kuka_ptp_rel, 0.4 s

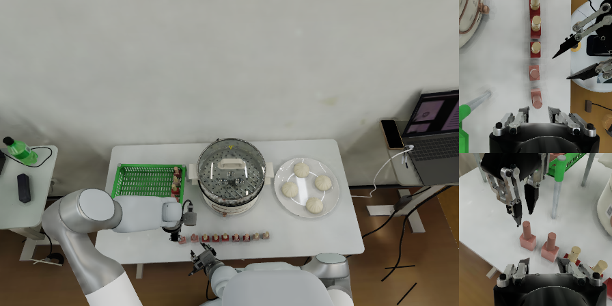R joints -26 71 -61 109 77 -24 65, 337 148 86, 55 39 -74, 58 -82 0, 44. L joints 124 64 -49 -106 -67 23 20, 384 222 108, -1 0 -100, -100 2 1, 34. Camera 76 37 1348, 49 -3 -87, -3 -100 1

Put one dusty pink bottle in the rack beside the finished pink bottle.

R: PTP_REL {A1 2.18, A2 0.03, A3 -2.08, A4 0.09, A5 1.64, A6 1.84, A7 0.45}
R: GRIP(44.1)
L: PTP_REL {A1 -0.42, A2 -1.24, A3 -0.71, A4 -0.54, A5 -7.14, A6 3.14, A7 -2.91}
L: GRIP(34.4)
